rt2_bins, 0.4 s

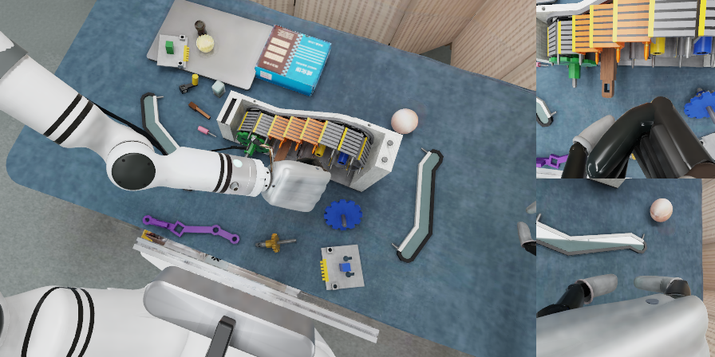R 350 -408 218, 44 40 -80, 88 -1 47, 17, tips 3 100 118, -8 119 144, -14 81 85, -30 80 74, -46 82 66. L 291 -3 166, 24 14 -96, -2 -99 -15, 24, tips 8 97 122, 27 118 144, 22 86 74, 40 82 70, 57 84 62. Camera 138 -5 751, 24 8 -97, 33 -94 1

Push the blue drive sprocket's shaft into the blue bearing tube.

0 128 128 128 128 128 128 198 128 128 128 128 128 128 128 128 128 128 128 128 128 128 128 126 116 123 129 133 129 198 128 128 128 128 128 128 128 128 128 128 128 128 128 128 128
